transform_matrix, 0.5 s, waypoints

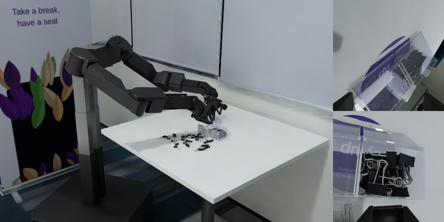R 603 64 97, 48 44 -76, 85 -44 29, 24. L 598 263 58, 40 -72 -56, 62 -24 75, 60. Camera 987 -1670 802, -32 88 -34, 94 34 0
right matrix: 0.209 0.849 0.484 0.603 0.780 -0.444 0.442 0.064 0.590 0.285 -0.755 0.097; gripper: 0.024
left matrix: 0.677 0.616 0.402 0.598 0.648 -0.240 -0.723 0.263 -0.348 0.750 -0.562 0.058; gripper: 0.060

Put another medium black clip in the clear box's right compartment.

right matrix: 0.148 0.838 0.525 0.614 0.802 -0.412 0.433 0.068 0.579 0.356 -0.733 0.090; gripper: 0.019
left matrix: 0.677 0.616 0.403 0.598 0.649 -0.240 -0.722 0.264 -0.348 0.750 -0.562 0.058; gripper: 0.061
